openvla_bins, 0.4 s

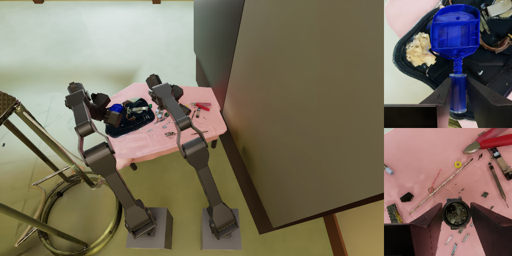R -77 -94 1004, 24 10 97, 80 54 -25, 29. L -381 -45 971, 14 17 97, 93 30 -19, 14. Camera 873, -1 -51 -86

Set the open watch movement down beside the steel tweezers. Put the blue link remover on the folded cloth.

142 158 112 128 128 128 59 146 171 106 128 134 138 0
